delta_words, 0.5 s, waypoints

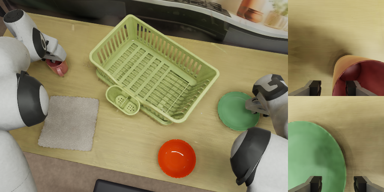R 488 970 309, -22 97 6, 96 23 -19, 41. L -425 937 547, 4 100 -1, 98 -4 -21, 32. Camera 1016, 0 93 37, 100 0 0

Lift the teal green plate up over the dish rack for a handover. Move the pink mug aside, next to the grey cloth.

R left 2 down 24 tipnear 2 cw 1 tipright 1 open 1 L up 1 tipaway 0 open 2
